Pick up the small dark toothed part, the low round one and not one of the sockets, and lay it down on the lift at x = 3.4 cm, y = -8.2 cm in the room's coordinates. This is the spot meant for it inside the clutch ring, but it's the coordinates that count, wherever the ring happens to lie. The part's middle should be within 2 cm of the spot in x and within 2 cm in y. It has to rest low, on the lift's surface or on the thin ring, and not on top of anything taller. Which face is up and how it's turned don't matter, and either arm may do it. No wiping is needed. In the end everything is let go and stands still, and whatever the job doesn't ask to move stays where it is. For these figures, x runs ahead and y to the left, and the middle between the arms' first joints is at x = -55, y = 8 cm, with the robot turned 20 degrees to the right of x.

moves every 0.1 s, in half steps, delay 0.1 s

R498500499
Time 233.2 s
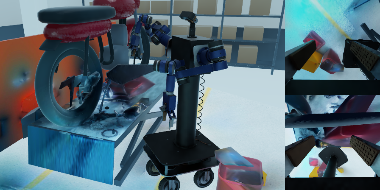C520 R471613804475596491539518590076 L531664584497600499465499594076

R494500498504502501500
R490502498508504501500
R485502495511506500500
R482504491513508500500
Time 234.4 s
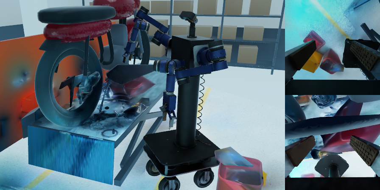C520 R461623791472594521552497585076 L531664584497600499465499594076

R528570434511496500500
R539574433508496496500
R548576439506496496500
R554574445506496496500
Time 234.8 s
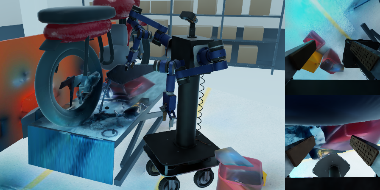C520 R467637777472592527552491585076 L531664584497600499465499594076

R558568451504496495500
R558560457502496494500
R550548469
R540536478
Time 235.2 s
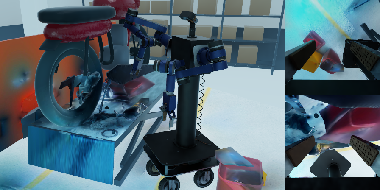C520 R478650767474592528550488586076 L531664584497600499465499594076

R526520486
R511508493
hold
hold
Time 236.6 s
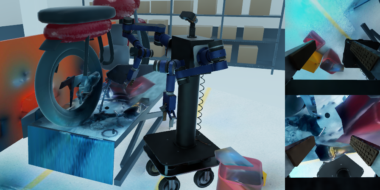C520 R461667751465590525552496585076 L531664584497600499465499594076

R406590485506502519500
R410594501510502521500
R419594517514500520500
R433590531516498521500
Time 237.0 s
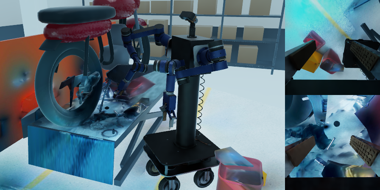C520 R440685749452582531553500585076 L531664584497600499465499594076

R450580539518498519500
R461572543519496518500
R472560541518496515500
R482548538515496512500
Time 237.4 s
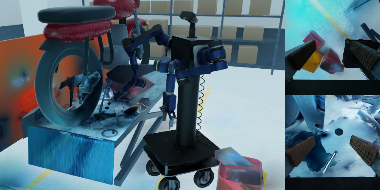C520 R428700757439569539552497586076 L531664584497600499465499594076

R492534529512496509500
R498520518507498505500
R500508506
hold
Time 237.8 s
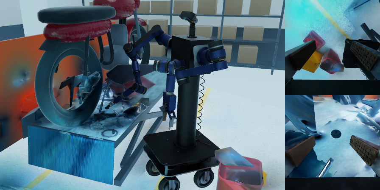C520 R426706762435563543550493586076 L531664584497600499465499594076

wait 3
R497506508501498498484
R493510512499496497484
R493508514499496497488
R493508512499498497488
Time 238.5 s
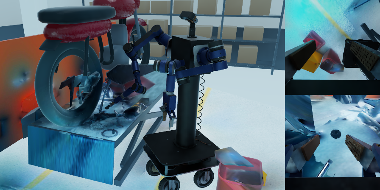C520 R425708763435563541548493587059 L531664584497600499465499594076

R491508512499498497489
R491506512499496497492
R494506511
R497506509499498497500
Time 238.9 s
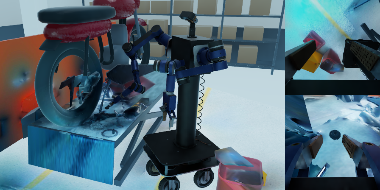C520 R424709766435565539546493588047 L531664584497600499465499594076

R497506509
R495504509
R495504507501498498500
R496504505
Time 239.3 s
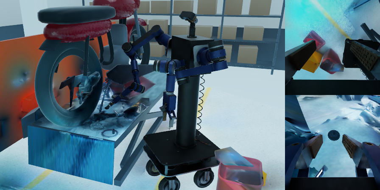C520 R423710767435566538545493589047 L531664584497600499465499594076

R495504507498498499500
R499504504
R498502506
R499502504
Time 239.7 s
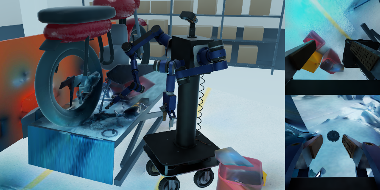C520 R422711768435567537544493590047 L531664584497600499465499594076

R498504506
R499504504
R497502503501498498500
R497502503
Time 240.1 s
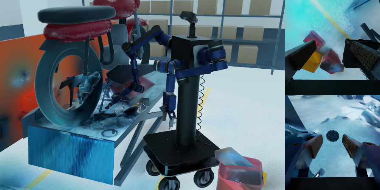C520 R422712769435567537543493590047 L531664584497600499465499594076

R497502503
R499502504
R499502504
R499502504
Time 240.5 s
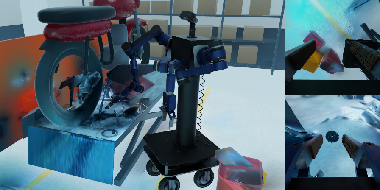C520 R422712770436567536543492590047 L531664584497600499465499594076

R499504504498500499500
R497502503
hold
hold
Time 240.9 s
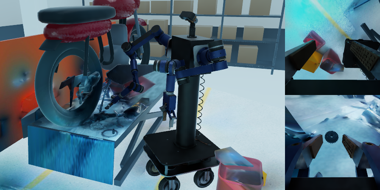C520 R421713770436568536543493590047 L531664584497600499465499594076

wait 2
R492502504
R485504505
R485504507
R487504506
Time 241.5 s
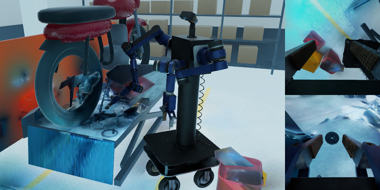C520 R420713771436568536543493590047 L531664584497600499465499594076

R490502503
R492500504
R495500502500500500460
R497500501500500500460
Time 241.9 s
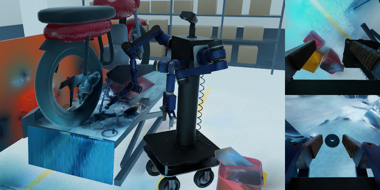C520 R418714772436568536543493590042 L531664584497600499465499594076

R500500500500500500464
R500500500500500500464
R500500500500500500464
R505494493
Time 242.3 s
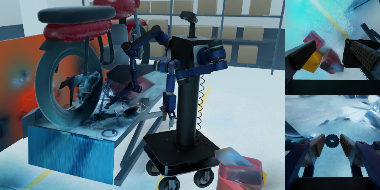C520 R418714772436568536543493590036 L531664584497600499465499594076

R512488485
R513486481
R511486481
R511486481499494497490
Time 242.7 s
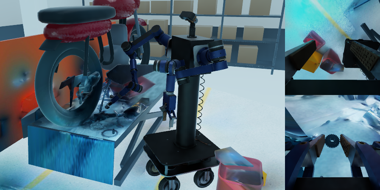C520 R419711770436568536543493590036 L531664584497600499465499594076

R511486481498490495490
R509486482498490495490
R509486482498488495490
R509486482498488493490
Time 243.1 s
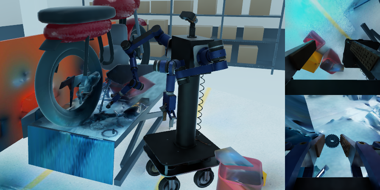C520 R422709765436570530536493593036 L531664584497600499465499594076

R506484483500490494490
R507484481499490496490
R508486479498488495490
R508486479498488495490
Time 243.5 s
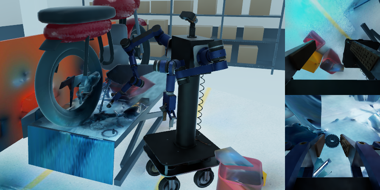C520 R424706761437574524528492596036 L531664584497600499465499594076

R507486481498490495490
R507486481498490495490
R507484481498490495490
R504492489499494496490
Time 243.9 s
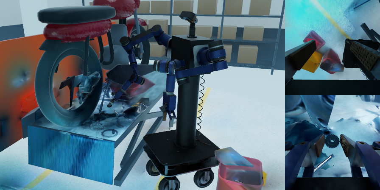C520 R426703756438577518519493598036 L531664584497600499465499594076

R499498497
hold
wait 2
R500500494500498500490
R504504476499490496490
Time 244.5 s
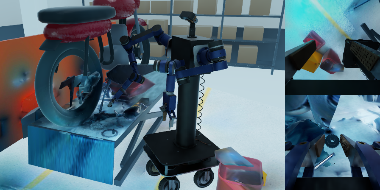C520 R426702755439577517517493598036 L531664584497600499465499594076

R506510453502478490490
R509510435502468488490
R514508416501462485490
R517506402499456485490
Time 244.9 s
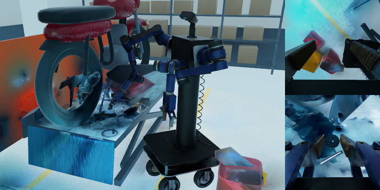C520 R428704744443582506497491600036 L531664584497600499465499594076

R519500390496450488490
R522492387497448490490
R525486386496448492490
R526480388493448495490
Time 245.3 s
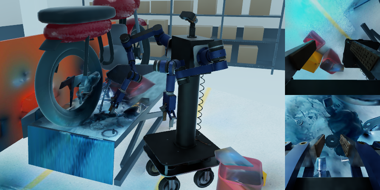C520 R432704721453587485459494591036 L531664584497600499465499594076

R527476397492452499490
R525472409491458501490
R521474425493466502490
R514478445495474502490
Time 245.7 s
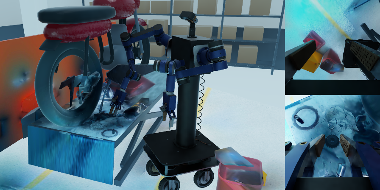C520 R438699699462586465430499572036 L531664584497600499465499594076

R510486467497484501490
R502494488
hold
hold
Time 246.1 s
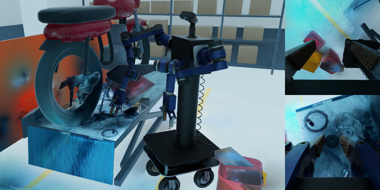C520 R440697694466585460423499564036 L531664584497600499465499594076

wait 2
R498510493497494503490
R496520488496486505490
R496528492496482505490
R496526492495484507490
